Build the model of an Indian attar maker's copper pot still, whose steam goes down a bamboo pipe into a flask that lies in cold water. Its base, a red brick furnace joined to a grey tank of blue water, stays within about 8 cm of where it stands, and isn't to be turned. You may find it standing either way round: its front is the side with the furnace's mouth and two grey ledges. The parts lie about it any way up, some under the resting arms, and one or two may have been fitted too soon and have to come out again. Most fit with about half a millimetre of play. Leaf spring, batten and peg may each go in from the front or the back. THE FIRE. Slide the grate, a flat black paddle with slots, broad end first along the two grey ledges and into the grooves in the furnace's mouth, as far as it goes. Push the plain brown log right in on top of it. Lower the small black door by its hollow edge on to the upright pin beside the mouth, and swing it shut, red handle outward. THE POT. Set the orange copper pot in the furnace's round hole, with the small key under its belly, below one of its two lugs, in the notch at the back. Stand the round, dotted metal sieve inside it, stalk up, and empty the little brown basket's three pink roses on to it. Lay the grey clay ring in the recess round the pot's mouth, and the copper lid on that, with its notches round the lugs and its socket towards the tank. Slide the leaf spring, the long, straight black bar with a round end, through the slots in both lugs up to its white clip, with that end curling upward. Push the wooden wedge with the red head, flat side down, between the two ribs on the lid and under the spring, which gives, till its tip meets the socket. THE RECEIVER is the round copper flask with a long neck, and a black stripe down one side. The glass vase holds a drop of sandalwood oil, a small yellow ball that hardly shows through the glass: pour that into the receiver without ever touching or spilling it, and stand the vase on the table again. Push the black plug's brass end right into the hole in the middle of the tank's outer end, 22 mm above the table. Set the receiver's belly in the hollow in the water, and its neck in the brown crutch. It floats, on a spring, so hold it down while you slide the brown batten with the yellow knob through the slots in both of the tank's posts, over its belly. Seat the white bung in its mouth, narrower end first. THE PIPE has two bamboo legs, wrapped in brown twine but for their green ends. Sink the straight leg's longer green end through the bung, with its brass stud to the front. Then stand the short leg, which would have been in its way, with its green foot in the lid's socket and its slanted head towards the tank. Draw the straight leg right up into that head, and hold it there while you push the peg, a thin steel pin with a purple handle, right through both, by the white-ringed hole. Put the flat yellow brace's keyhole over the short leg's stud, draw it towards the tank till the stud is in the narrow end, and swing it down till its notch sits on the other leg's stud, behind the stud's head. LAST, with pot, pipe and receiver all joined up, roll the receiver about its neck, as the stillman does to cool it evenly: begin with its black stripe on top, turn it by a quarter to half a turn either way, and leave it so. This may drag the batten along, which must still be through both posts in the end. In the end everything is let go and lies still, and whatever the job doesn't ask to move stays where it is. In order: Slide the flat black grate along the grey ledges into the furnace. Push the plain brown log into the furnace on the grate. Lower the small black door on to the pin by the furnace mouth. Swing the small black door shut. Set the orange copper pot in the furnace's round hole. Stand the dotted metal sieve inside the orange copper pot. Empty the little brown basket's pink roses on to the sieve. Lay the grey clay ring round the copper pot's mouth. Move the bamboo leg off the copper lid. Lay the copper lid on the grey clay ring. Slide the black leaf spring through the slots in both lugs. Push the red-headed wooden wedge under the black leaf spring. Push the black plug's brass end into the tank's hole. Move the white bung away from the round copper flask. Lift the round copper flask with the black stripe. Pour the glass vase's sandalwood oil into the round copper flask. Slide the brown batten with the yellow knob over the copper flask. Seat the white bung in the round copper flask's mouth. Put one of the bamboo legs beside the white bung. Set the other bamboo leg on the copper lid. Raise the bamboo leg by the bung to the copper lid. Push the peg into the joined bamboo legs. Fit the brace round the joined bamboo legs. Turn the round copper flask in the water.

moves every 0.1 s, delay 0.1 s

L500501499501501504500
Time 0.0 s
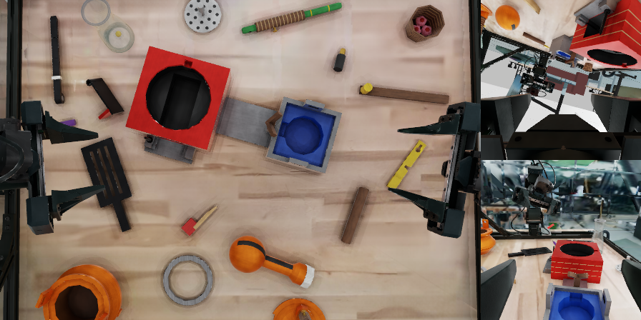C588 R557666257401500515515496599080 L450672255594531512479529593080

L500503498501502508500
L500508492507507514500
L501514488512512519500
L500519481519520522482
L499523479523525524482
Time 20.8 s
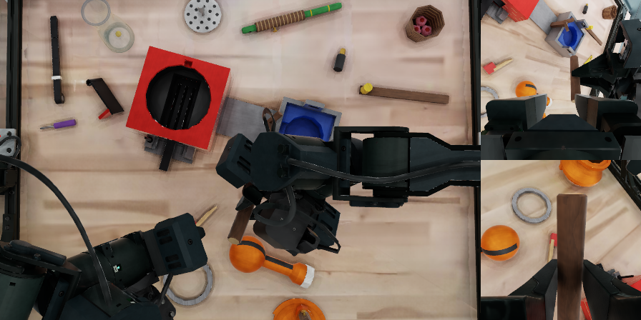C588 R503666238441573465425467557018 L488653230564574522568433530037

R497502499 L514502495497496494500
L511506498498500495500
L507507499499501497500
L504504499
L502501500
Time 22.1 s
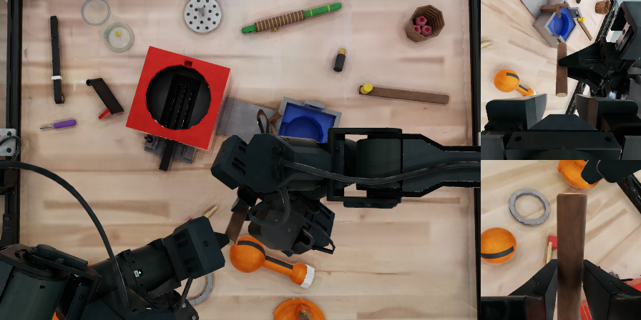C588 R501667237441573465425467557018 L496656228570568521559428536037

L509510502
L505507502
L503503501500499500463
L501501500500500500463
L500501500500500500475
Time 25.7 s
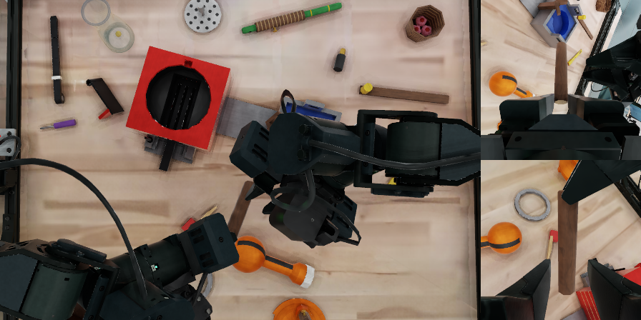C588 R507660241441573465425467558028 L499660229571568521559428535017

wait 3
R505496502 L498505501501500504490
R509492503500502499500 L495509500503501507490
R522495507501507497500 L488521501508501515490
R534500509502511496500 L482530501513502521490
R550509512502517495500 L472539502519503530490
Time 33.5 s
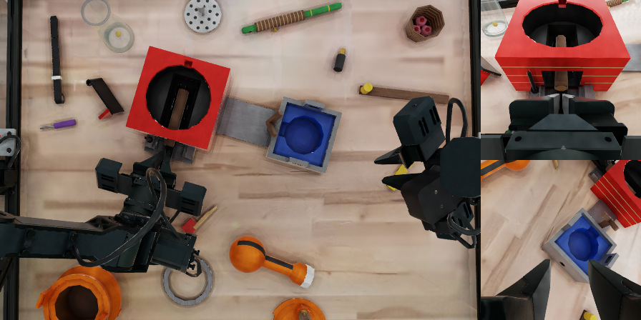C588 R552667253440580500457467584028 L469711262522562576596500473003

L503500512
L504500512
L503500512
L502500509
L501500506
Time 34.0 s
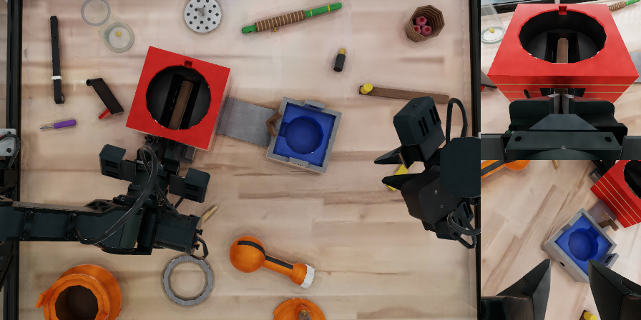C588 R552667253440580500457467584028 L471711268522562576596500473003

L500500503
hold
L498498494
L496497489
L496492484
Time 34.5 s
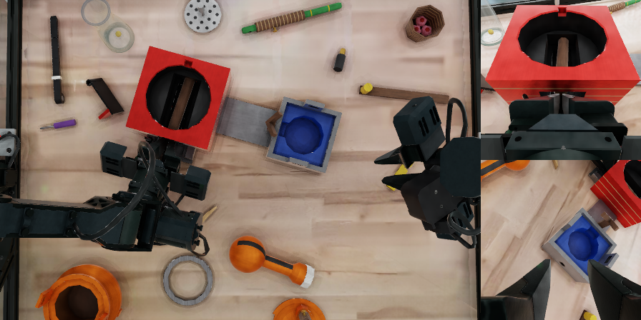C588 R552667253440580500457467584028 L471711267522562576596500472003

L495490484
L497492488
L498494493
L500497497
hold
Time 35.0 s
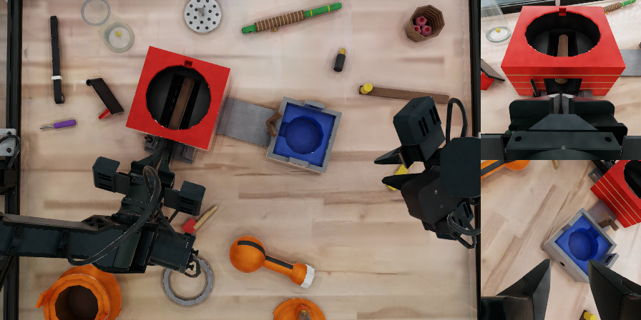C588 R552667253440580500457467584028 L469707261521562576596501472003

hold
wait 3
L498495498
L497490496500501499500
L488481499496499496500
L478475504492497494500
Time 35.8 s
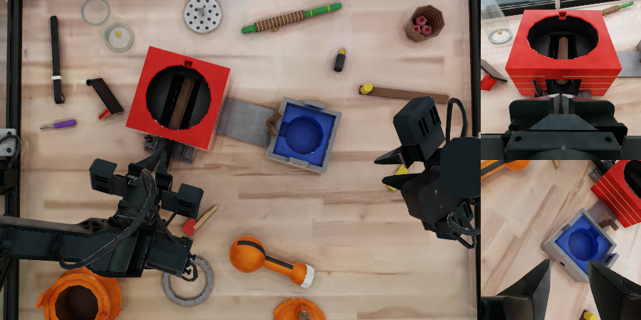C588 R552667253440580500457467584028 L468704261523562575596499472003

L464476517487489490510
L456480527483483487510
L455488538481475483517
L459492543481469480511
L464501537484470482507
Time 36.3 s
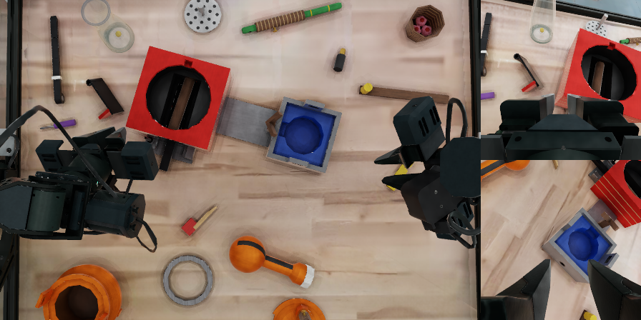C588 R552667253440580500457467584028 L449694272519575564596473503019

L468507529486474483500
L476518520490481488500
L484523517493484491500
L493522511496490496500
L497519509498493498500
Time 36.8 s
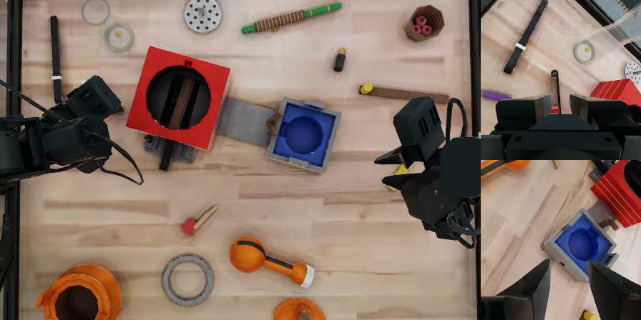C588 R552667253440580500457467584028 L436701284514582556579456544023

L499512506499496500500
L499508504
L499503502
hold
hold
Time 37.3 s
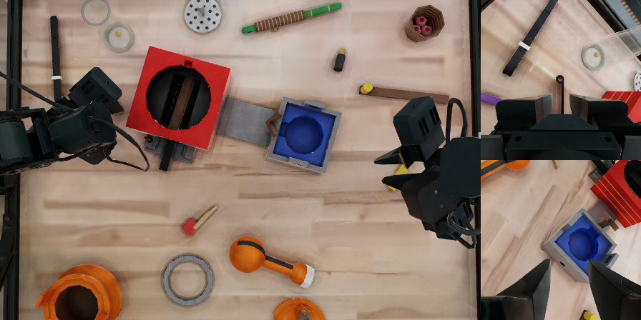C588 R552667253440580500457467584028 L436705287512582555575456549023

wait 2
L500505503
L501510507501500500500
L502514510
L503515510
L502511508
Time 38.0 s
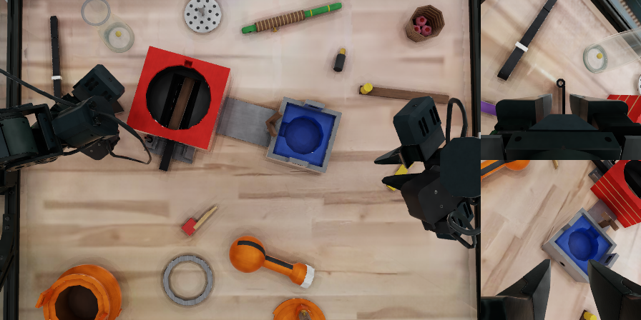C588 R552667253440580500457467584028 L436709289512582556575456549023

L501507504
L500502502500499500477
L500501501500500500477
L500500501500500500488
hold
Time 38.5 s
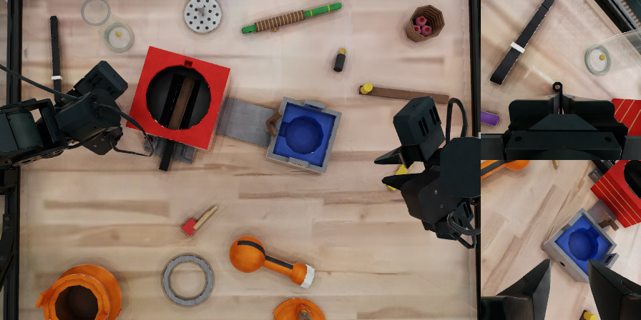C588 R552667253440580500457467584028 L436712291512582556575456549004

hold
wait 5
R494502500501502501500 L500495500
R488504502502504502500 L500489500
R473506502505507505500 L502477499
R461509503507510507500 L503468499
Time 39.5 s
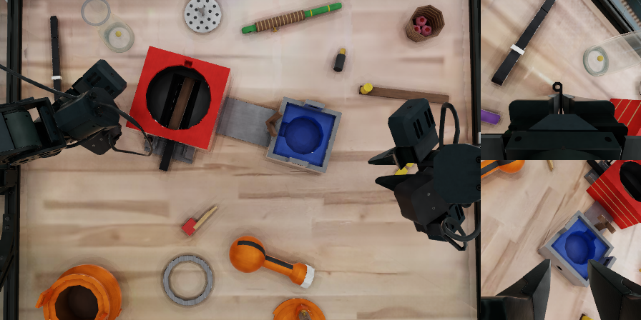C588 R549668253438579504460465585028 L436709291511582556576457549004

R447511500507514513500 L508459495498503502497
R439512499507518517500 L511455491497505504497
R436512496506522521500 L520461483495508507497
R436511495505524523500 L526470475493511509497
R440512495502524523500 L534481464490514514497
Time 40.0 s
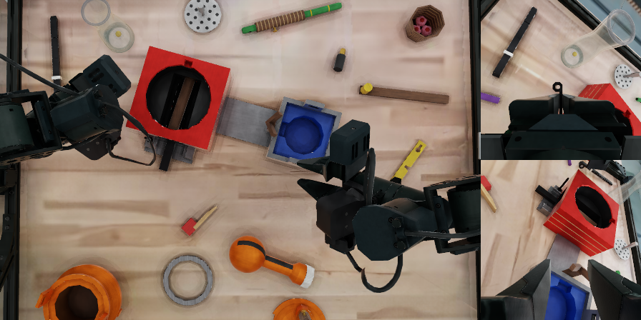C588 R521674252425558532497449586028 L443690286510586550582465544004

R444511495500524523500 L539488456489516518497
R456511496500520520500 L535495456492514517497
R467512496499517517500 L529499461494511514497
R478511497499512513500 L519508472496508510497
R484509498499509510500 L512513482497505507497
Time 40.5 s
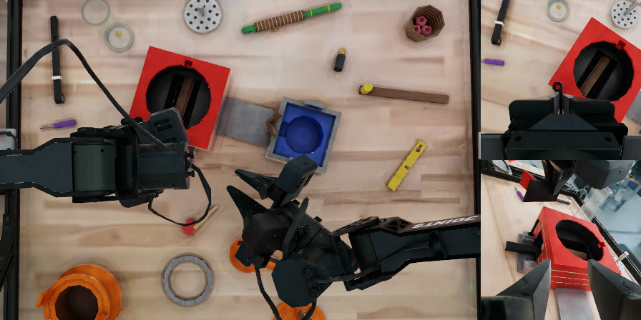C588 R499680249426532559543455578028 L460687267496593535596494528004

R490506499500506506500 L506516492499502503497
R494504498500503504500 L503516497
R497501499 L500512499
R499501499 L500508500
L500503500
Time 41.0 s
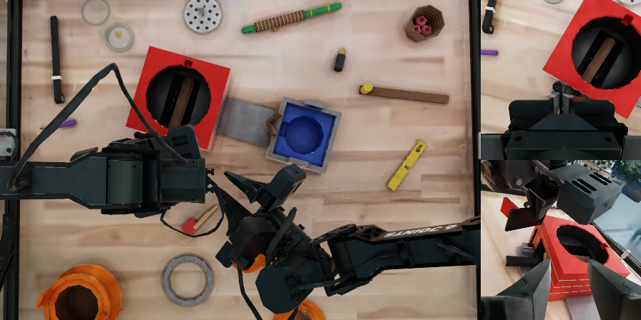C588 R495683249428526564552459575028 L462694264493594534597499525004

hold
hold
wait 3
L501500500501500501497
L501501501502500501497
L501504501
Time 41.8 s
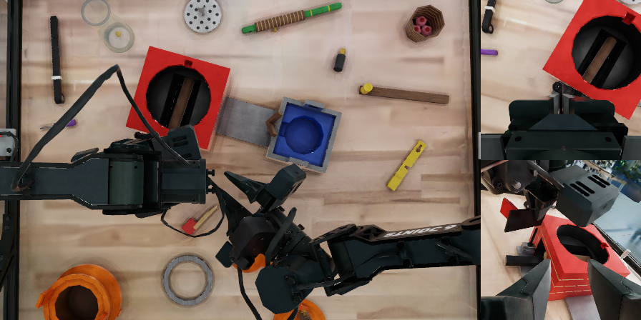C588 R495683249428526564552459575028 L462695264492594535597499525004

L501507500
L500508500
L500509500
L500508500
L500507500
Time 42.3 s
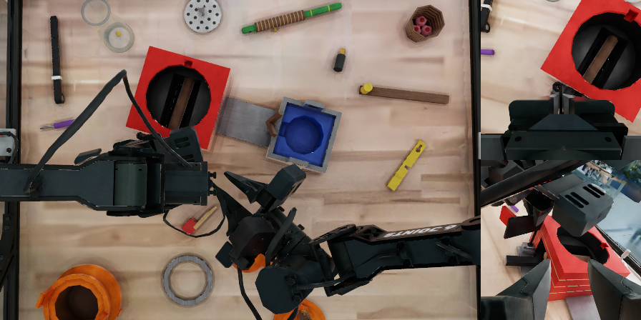C588 R495683249428526564552459575028 L462698264492593536597499524004

L500504500
L501502500
hold
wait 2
L500504500500500500507
L500508500
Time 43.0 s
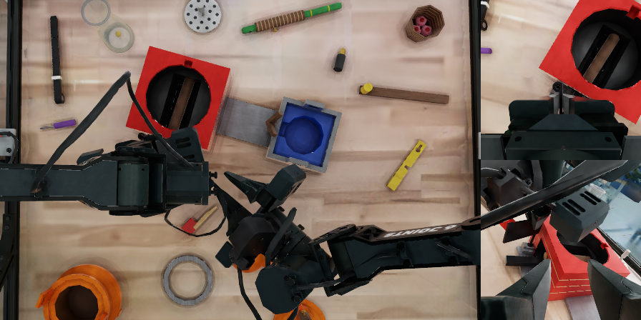C588 R495683249428526564552459575028 L463699264492593536597499524004

L499512500
L500513500
L500513500
L499514500
L499510500
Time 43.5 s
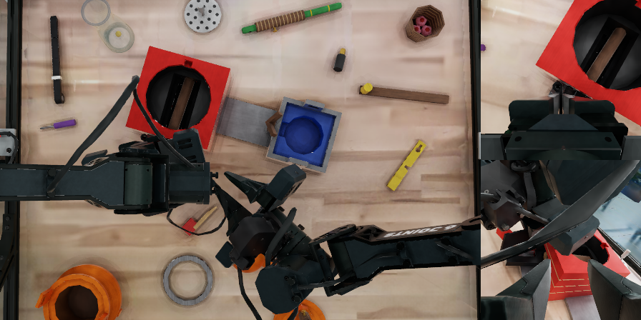C588 R495683249428526564552459575028 L463705264492593536597499524004

L500507500
L500503500
L499502500
hold
hold
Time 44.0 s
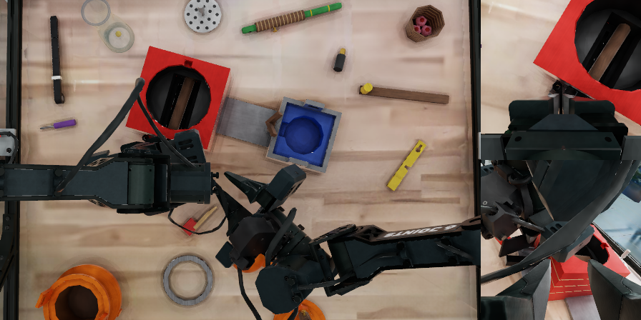C588 R495683249428526564552459575028 L463707264492593536597499524004

hold
L499500500501500501514
L499500500500500501509
L500500501500500500505
hold
hold
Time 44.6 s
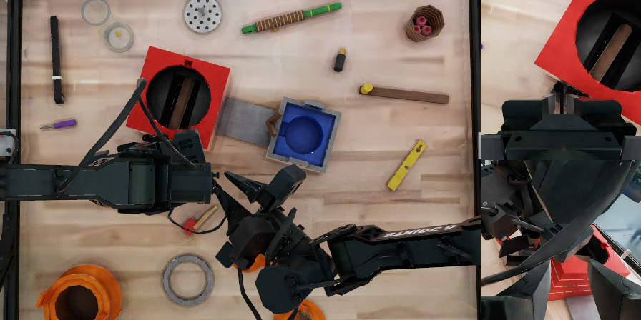C588 R495683249428526564552459575028 L462707264491593536597500525013

hold
L501493498
L501489496
L502484494
L501483493
L501487495
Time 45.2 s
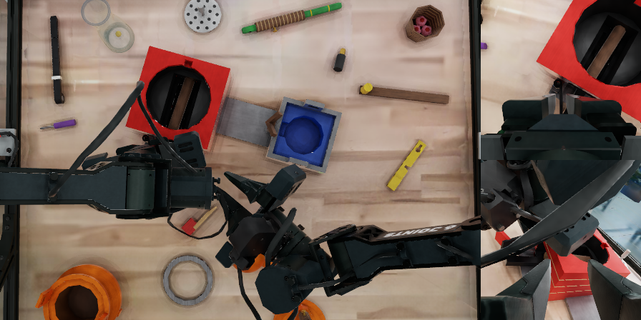C588 R495683249428526564552459575028 L463703263492593536597499524013

L501492497
L499497499
hold
hold
hold
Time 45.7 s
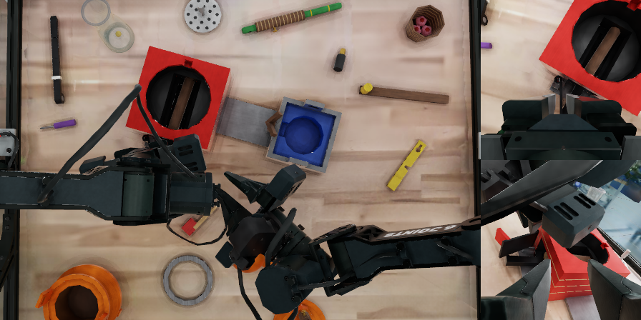C588 R495683249428526564552459575028 L463700261492593536597499524013

hold
R503497498500499499500 L500498498500503498500
R506492496499497499500 L499496496499506496500
R517487492497492495500 L495499493499513490494
R525484488495486492500 L493502490499520484494
R539485484492481488500 L492508490500520483500
R549488481490477485500 L493511492501518485500
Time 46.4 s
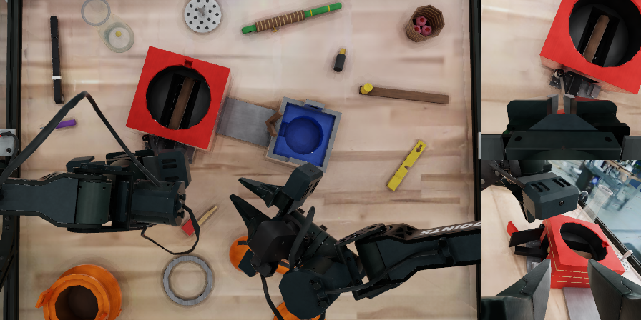C588 R503677245423535553538460583028 L461700258513593534599484505006

R556491481489476483500 L496514495501511490500
R558493481488477483500 L499515498500506494500
R560493481487478482500 L503510500500503497500
R561492482486480482500 L502506501
R556492484487483484500 L501502500
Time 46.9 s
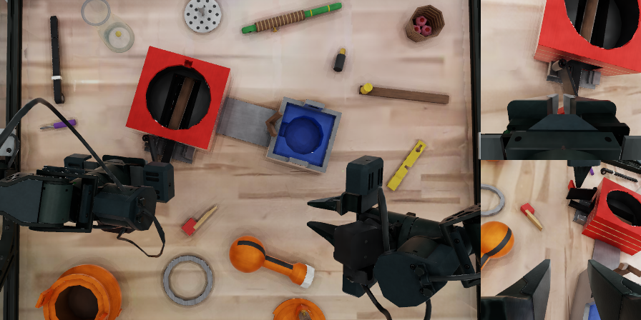C588 R531672236425565512493475597028 L460705256531590532595471490006

R550493485488486486500
R540493488490489490500
R533493491492492492500
R523495494494495494500
R518496495495496495500
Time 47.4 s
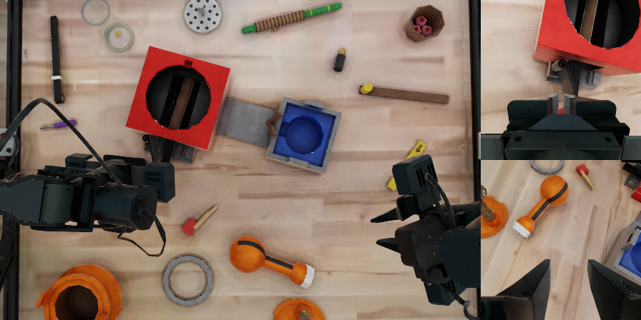C588 R552668231440579486471495596028 L460706256531590532595471490006

R511497497497497497500
R507498498
R502499499
hold
hold
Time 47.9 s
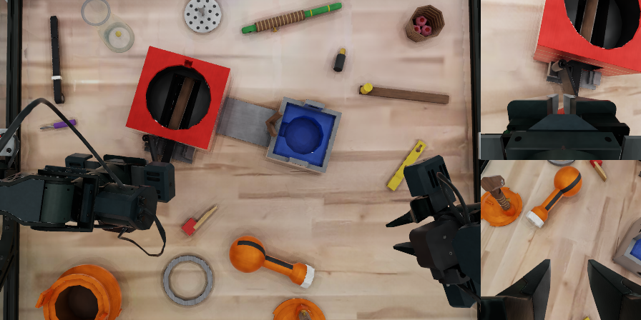C588 R556667230443580481468500595028 L460706256531590532595471490006

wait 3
L506500502
L512500503
L519498507500498499500
L522498510
L518499514
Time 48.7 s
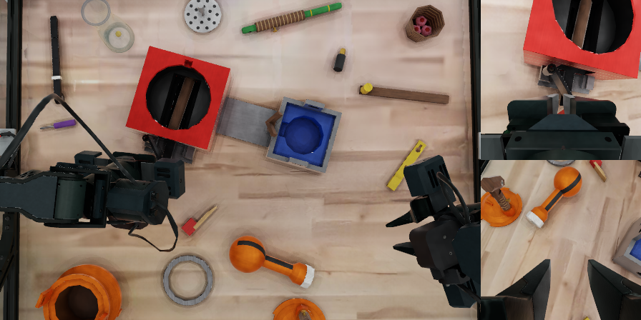C588 R556667230443580481468500595028 L465706258530590532595471491006

L514499514500499500500
L508499511
L505499507
L502499503
hold
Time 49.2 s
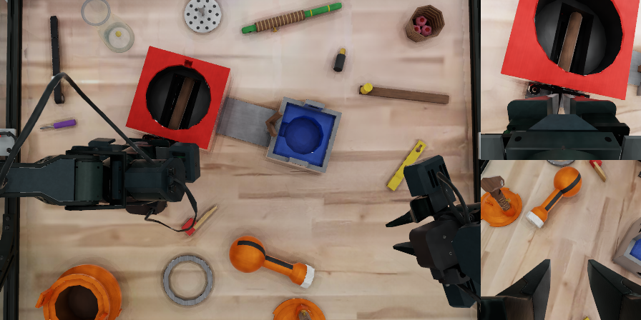C588 R556667230443580481468500595028 L470706264529590533596472493006

L499497495
L497495491
L495489490
L494485491
L497487493
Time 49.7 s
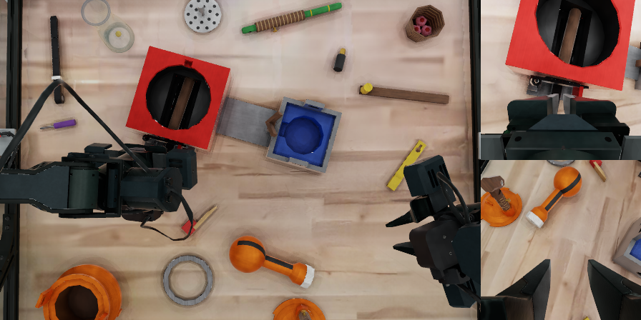C588 R556667230443580481468500595028 L468703261529590533596472492006

L498492496
L500496499
L501498500
hold
hold
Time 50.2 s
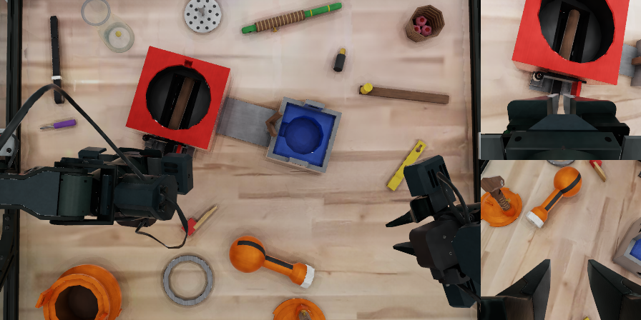C588 R556667230443580481468500595028 L467700259529590533596472492006

hold
L499494498
L498488495499501500500
L492484481494505502500
L486483469489507504500
L477487453482510507509
L471491444478512509509
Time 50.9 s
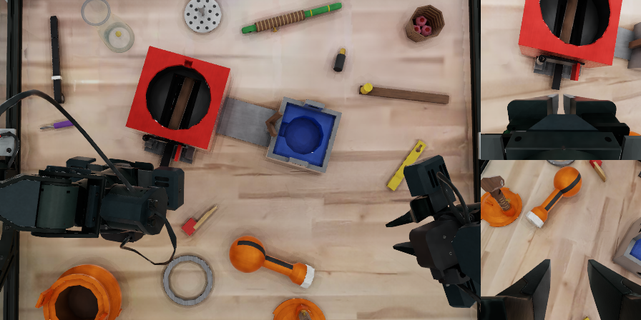C588 R556667230443580481468500595028 L464694251528594522596474488007

L464491442476512511513
L460488443476512512509
L456485447478511513509
L453482449478510514505
L452482456480509515500
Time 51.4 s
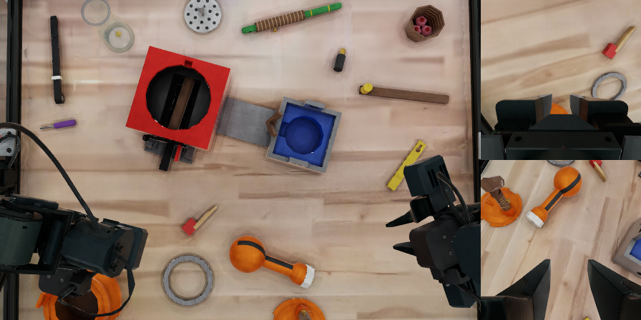C588 R556667230443580481468500595028 L443688220507597475596487477025

L453481461481509515500
L462490469485509512500
L468498474489509509500
L479507482494507506500
L487511487497506503500
